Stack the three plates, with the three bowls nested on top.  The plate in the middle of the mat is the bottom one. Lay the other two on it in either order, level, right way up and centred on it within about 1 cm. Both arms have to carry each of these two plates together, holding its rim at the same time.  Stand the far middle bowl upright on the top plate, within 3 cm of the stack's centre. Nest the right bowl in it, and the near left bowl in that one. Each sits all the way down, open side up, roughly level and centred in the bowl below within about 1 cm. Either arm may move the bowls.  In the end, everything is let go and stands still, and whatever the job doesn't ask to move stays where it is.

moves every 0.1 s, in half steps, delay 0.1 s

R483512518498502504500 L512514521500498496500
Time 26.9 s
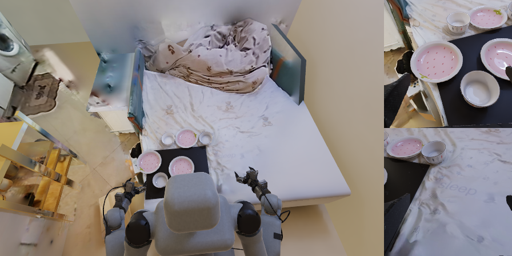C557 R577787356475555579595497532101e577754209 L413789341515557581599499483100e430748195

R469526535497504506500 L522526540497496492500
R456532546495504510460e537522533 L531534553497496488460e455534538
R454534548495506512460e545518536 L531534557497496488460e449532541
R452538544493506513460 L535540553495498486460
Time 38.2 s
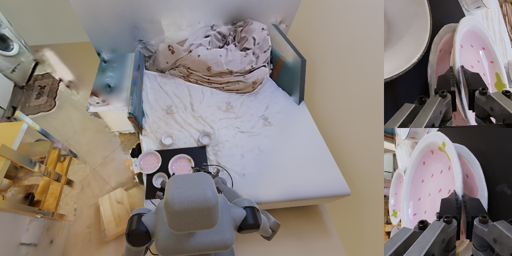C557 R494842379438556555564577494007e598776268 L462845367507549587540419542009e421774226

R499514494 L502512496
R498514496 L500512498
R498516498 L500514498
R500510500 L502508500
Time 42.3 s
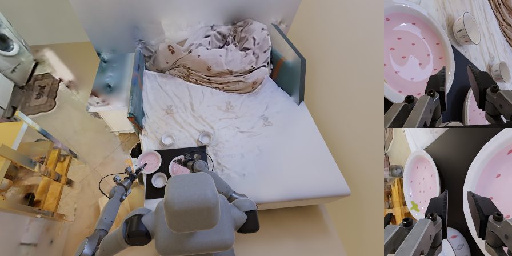C557 R460832387435567536569572489025e575784293 L409828379541548578557420520024e382751240

R446526501494494497500 L421532515496516504500
R470520499496498496500 L447524509496508504500
R472522499494498497500 L449526509498508504500
R460528504491496495500e474488546 L446536505498516504500e482492564
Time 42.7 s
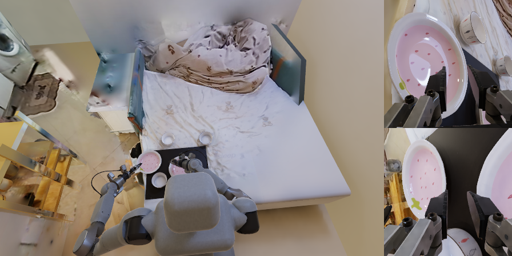C557 R451836387436570531570570488025e569783301 L399833382549548572560421512024e378751251

R448526503492494497500e471484555 L427538511496514504500e483492576
R472522504496496496500 L446530505496508504500
R480520502 L458528504496504502500
R478518502496500496500 L470528501498506502500
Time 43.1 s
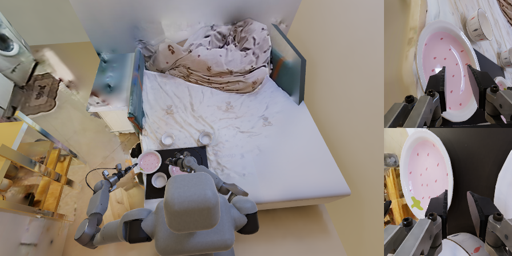C557 R442839388435571527571569487025e564781309 L389838384554549568562422508024e377751262

R476514502e489486533 L464524503
R482512504e499484536 L468522501498502502500e495494537
R492514505 L476520500e495490535
R494514501 L478518498
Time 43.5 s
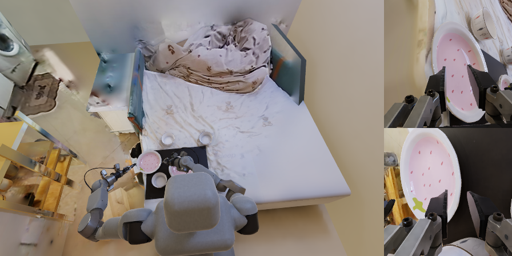C557 R438840389436572526572568487025e561780313 L384841385556549567562422506024e377752268

R492510501498498498500 L480514496
R494510501e500488524 L486514497498502502500
R494508503e504486528 L488514497
R498510502 L484512499
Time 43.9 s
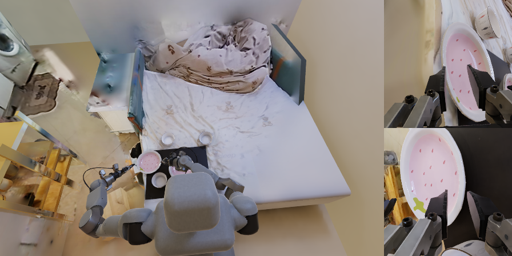C557 R435840389435572525572569487025e560778316 L381842385556550566563422505024e378751272

R500510500 L486512497498502500500e498494522
R500508500 L492510497e495492516
R502506500e503494510 L493508495
R504506500e505494510 L493506495
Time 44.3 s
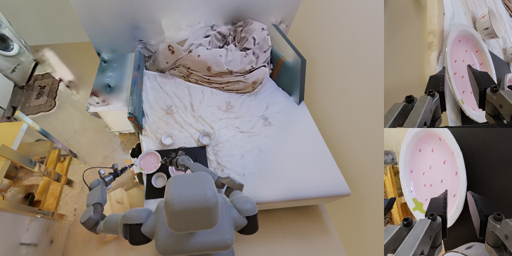C557 R434841389436572525572568487025e560777318 L380843386557549566562422505024e378751276

R508508499 L493504495
R506508499 L495504494
R506506499 L495504494
R506506499 L495504494
R506506499 L495504494
R506506499 L495504494
R506506499 L495504494
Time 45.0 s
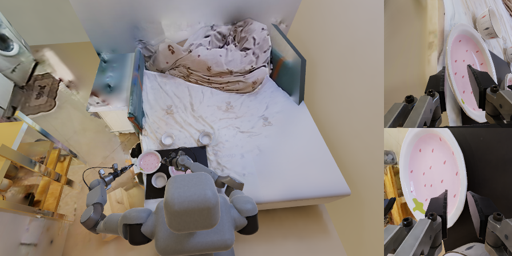C557 R434841389436572525572568487025e560777319 L380843386557550566562422505024e378751276

R504504500 L497504494
R504504500 L500504496
hold
hold
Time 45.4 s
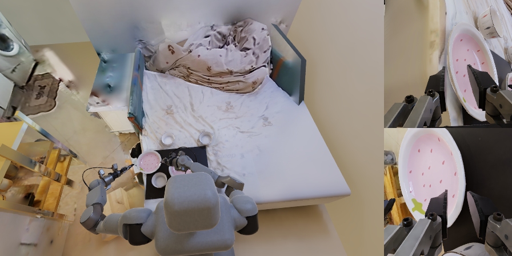C557 R435841389436573525572568487025e560777319 L380844385557550565563422505024e378752276

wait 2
R498516500 L505514508
R496530502 L509528515
R492534503 L518528522
R490532505 L516524525
R483524508e482488522 L518518526
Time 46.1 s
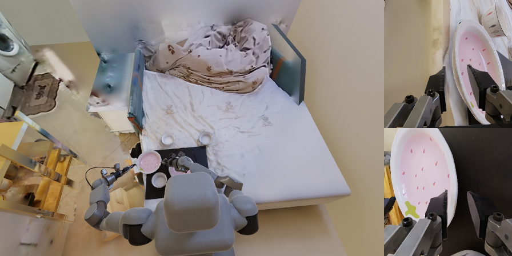C557 R434847390436573525572568486025e558777319 L382849388557550565563422506024e381754280

R481520508e480484526 L520516526
R479516510 L522512526
R477518508 L520512524
R481516508 L518510520
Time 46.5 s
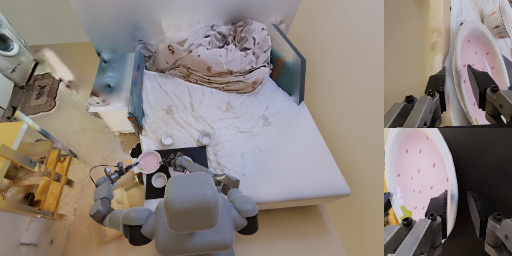C557 R429851391436573525572568486025e554775322 L387852393557550565563422505024e384757285

R485514507 L516510517
R492508505498500500475e491490515 L507504511500500500476
R496500500500500500475e499490514 L503500506500500500476e496494504
R500498504502498498485 L500500502500500500485e494492501
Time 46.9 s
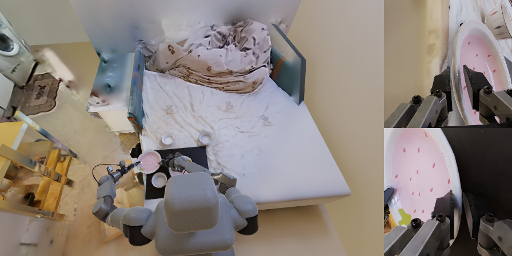C557 R427853392436573525572568486010e551774324 L389853395557550566562422506008e386758287

R502502500500498498491 L500500500498500502493
R500502498500500500491 L498500500498500502493
R500502498500500500491 L498500500500500500493
R502492498 L500490502
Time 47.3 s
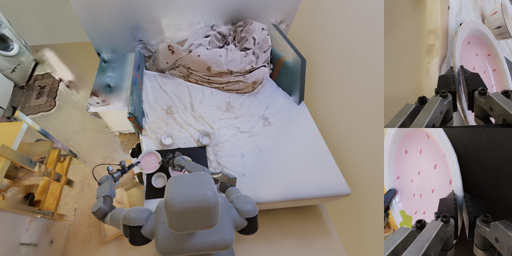C557 R427853392436573524572568486010e551773325 L389853395557550565563422506008e385757287

R504482496 L500480504500502500493
R506472497500502500491 L505470506
R508466499 L507464507502502500493
R516468497502504500491 L515464509502504500493
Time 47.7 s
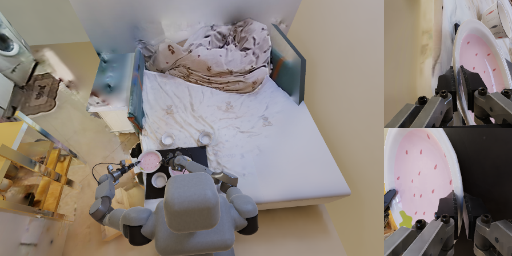C557 R429849392437573525572567485010e553773325 L390850395557551564563422505007e383756285

R520468498 L521464510
R512480497e523492508 L513476507
R502490498e511492511 L503486506
R496494498 L494490505
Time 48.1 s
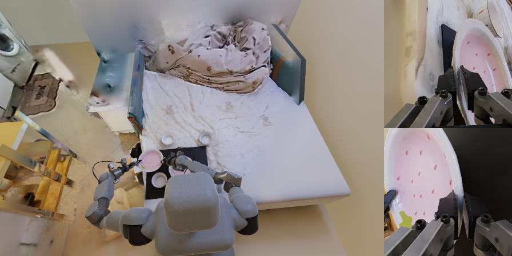C557 R432845392437573526572567484010e558773325 L394846396559551563563422504008e381754282

R496494498 L494490505
R496496498 L494492505
R498496498 L497492506
R498496498 L497492506
L497492506
L497492506
L497492506
L496494504
L496496504
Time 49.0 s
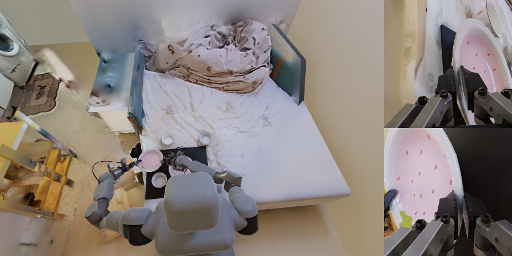C557 R432845392437573527572567484010e559772326 L394846396559551563563422504007e380753281

L496496504
L496496504
L496496504
L496496504
L496496504
L498498502
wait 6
R522492498500504500491 L520488504500504502493
R544482496500506500491 L543478506
R562478492500510500491 L565472504502510500493
R567480486500512500491 L570474502502514498493
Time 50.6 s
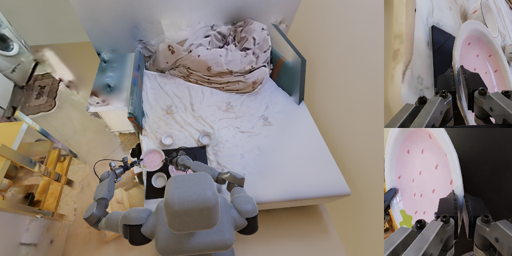C557 R437842392438573529571568483010e564773324 L399843397559551562564423502008e379752280

R563482484500512500491 L566478500502512498493
R565486482500512500491 L568482496500514500493
R566488476500514500491 L572482492500514500493e490484503
R562490476500514500491 L570486492500514500493e491484507
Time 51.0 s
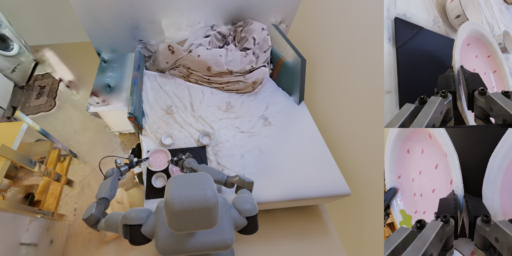C557 R449838389440572534569568477010e576773318 L412838397565550557563422496008e379752279

R564492476500514500491 L569488490502516502493
R568494474502514500491 L575490489502516500493
R564496474502512500491 L571492488502514500493
R564500472500512500491e545504446 L571498486500514500493
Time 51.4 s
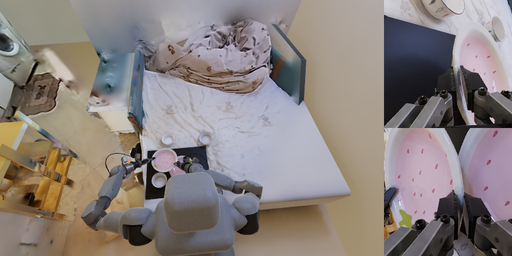C557 R463835383443572541566569471010e588774309 L427835396570550551563423489007e378750280

R568502470500514500491e545504440 L575500483500514500493
R566506470500514498491 L573504483500514500493
R564510470500514498491 L571506484500514500493e504498520
R566514470500516500491 L575510483500516500493e504500524
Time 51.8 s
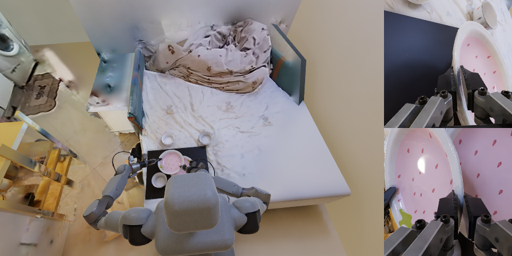C557 R475836377447571546563569465010e597773299 L440836393575550545561423483008e379752281

R560514473500514500491 L569512484502514500493
R552518477500510498491 L559516487502512500493
R543520482500508498491 L549516488500510500493
R537518487502508500491e515498465 L541516488500508500493
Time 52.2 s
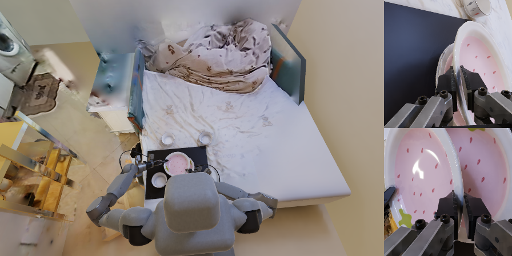C557 R485838372451571550561569461010e603771292 L451838391578549539560423477007e381753285

R527512492e509500471 L529512491
R522516494 L523514492e501496514
R518516498 L519516492e499494514
R516518497 L515518491
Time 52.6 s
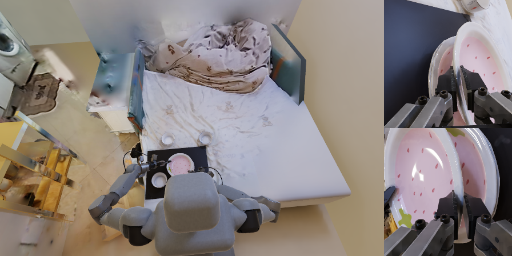C557 R489841370452570552559570460010e605771288 L455840390578549538560423476007e382753287

R516516499 L515516491
R516514499 L515514493
R512516501 L511516493
R510518499 L507518493
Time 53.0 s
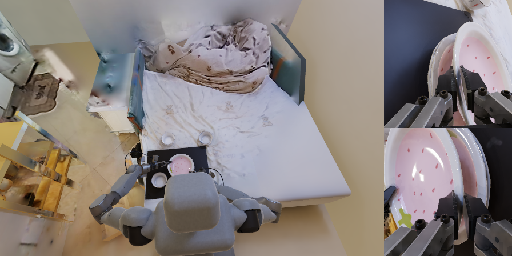C557 R490842370451570552559570461010e606770287 L457842390578549538560424476007e382754288

R508520499 L507520493
R506514499 L505514491
R506510499498502498514 L505510491498502500514e497492508
R506506499498502498507 L505506493498502500507e497492508
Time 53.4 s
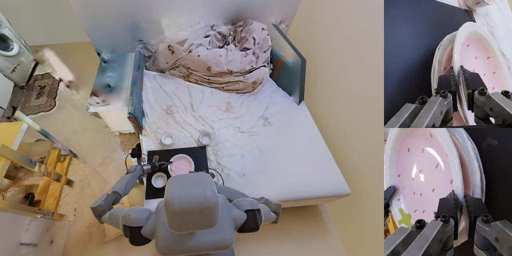C557 R491845370452571551560570460012e605771287 L457844390578549538559423476009e383754288

R504502504 L505506491498502500505
R507500509 L507508485
R507500509 L507510485
R507498509 L507508485
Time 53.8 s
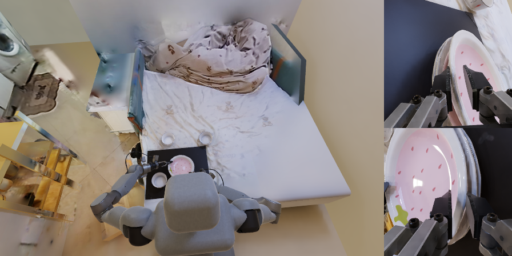C557 R490845369452571551560569460018e605771287 L457844391578549539560424476015e383754289

R507498509 L509508485
R507498509 L509508485
R507498509 L509508485
R507498509 L509508485
R507500509 L509508485
R505500508 L509508487
R503500506 L507506489
R503500506 L507504489
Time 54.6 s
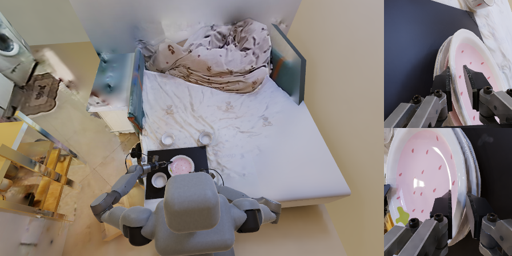C557 R491845369452571551560569459018e605771287 L457844391578549539560424476015e383754289

R503500506 L509504491
R503500506 L509504491
R502500504 L509504491
L509502491
L509502491
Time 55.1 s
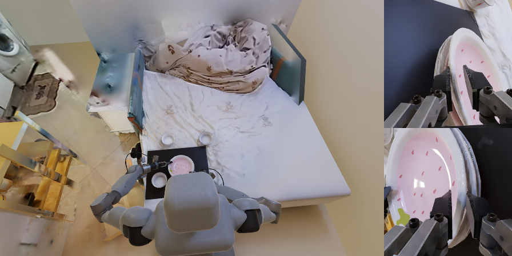C557 R491845370452571552560569459017e606770287 L457844390578549539560424476015e383754289

L507502491
L507502493
L509502493
L509502493
L507502493
L509502493
R513492493 L494494501
R529484483 L477484510
R534480475 L460478524
R530478473 L451478533
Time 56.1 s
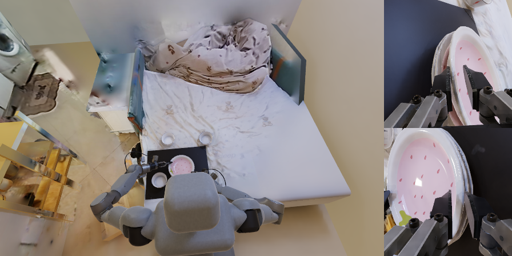C557 R496843368453571552560569460017e609767286 L454842391579549537559423476015e382753290

R530484501498498498500 L459484540503498508500
R533490527499500492500 L466490547503496512500
R537490553501500486515 L470494551501494514517
R535492559499500484515 L474498550501494516517
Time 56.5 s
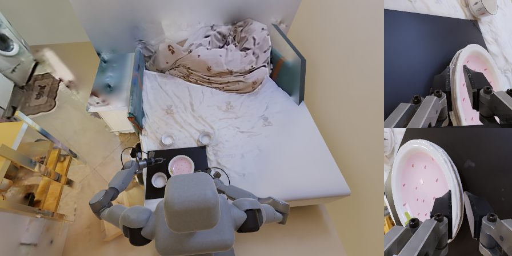C557 R502841371455573552563567460019e613764286 L448840397576553538563426476017e382750293

R536494561499500484511e488504525 L478496548503496516512e498482526
R533494559498500482500e484508526 L480496548502494518500e498480526
R535494559500500480500 L476500546502494520500
R532492561500500480500 L484496542502496518500
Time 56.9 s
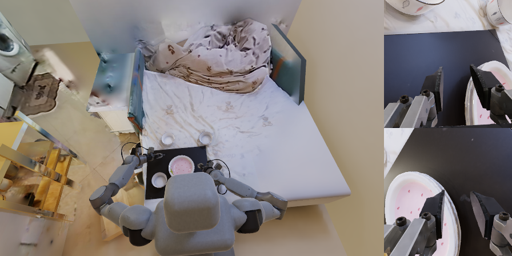C557 R510840383465579551571558459032e611764293 L444840407567561542573435479031e382748297

R531496559498500480500 L486498541502496518500
R532494561500500480500 L486496545502496518500
R533496559500500480500 L486496543502496518500
R531498557498500480500e471508537 L484494546504494518500e505482530
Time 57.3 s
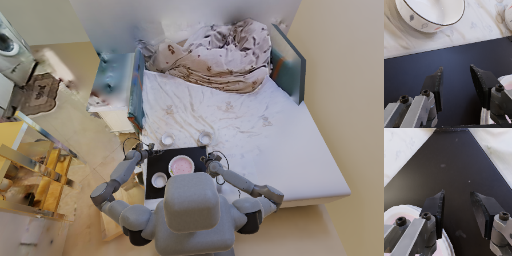C557 R518838398479583551579545459032e606765302 L440840416556570545582446481031e383747302

R532498561498500478500e467510537 L482496546502494518500e505482532
R532496561498500480500 L484498544502496518500
R534494561500500480500 L482498546502496518500
R536496561500500478500 L478500544502494518500
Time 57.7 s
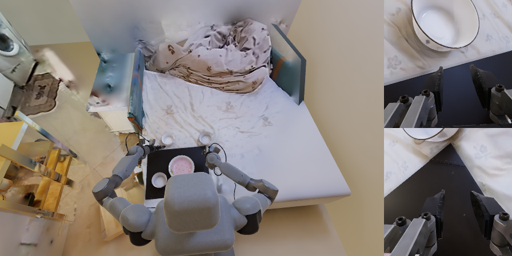C557 R524837411491586551585533459032e601765311 L437840425545576547589457484031e385745308

R531498557498500478500 L480498544502494518500
R533498559498500478500 L482498544502494518500e515484537
R533500559498500480500e463500537 L480498546502494518500e516480539
R533500553498502480500e463500531 L480498542502496518500
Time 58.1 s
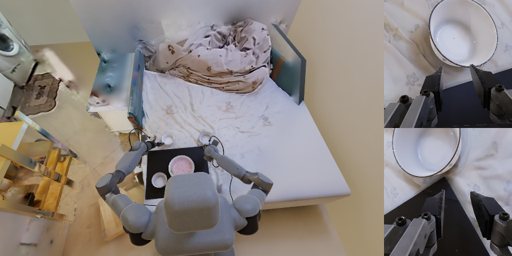C557 R530836421502586551589521460032e596764319 L434840432535579549593467487031e388744313

R521502532499502488500 L484498527501496512500
R516502527499500492500 L486500523501496508500
R516506525497500494500 L484502526501498508500
R514502527499500494500 L484500526501498508500e512482527
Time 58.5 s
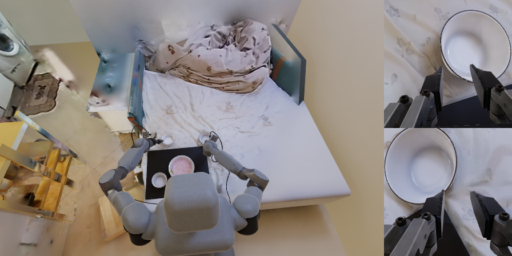C557 R534836429510586550590514459032e591763323 L432840438528581551596474488031e391742318

R512502521 L486500521501498506500e508480525
R509504513498500496500 L484500520501498506500
R507502509 L487500515
R505502510498500496500 L489498513500498504500
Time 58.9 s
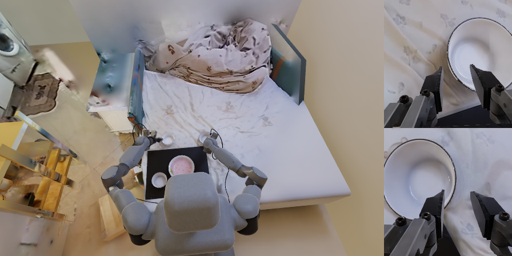C557 R537836434512586550590511459032e589762326 L431840442525582551597477489031e394740322

R505504508 L489500513
R507504505500500496500 L493500513500498504500
R507504507 L491500511e505482516
R502504504 L491498509e501480516
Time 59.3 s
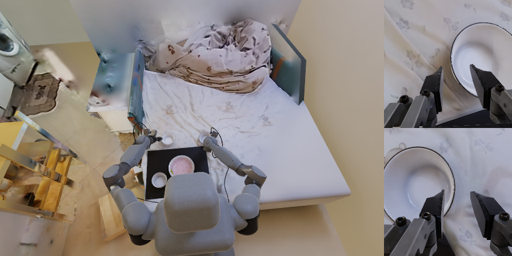C557 R538836436514585550590510458032e588762327 L430840443524582551597478490031e395740323

L489498507
L492498505
L496498502
L496498504
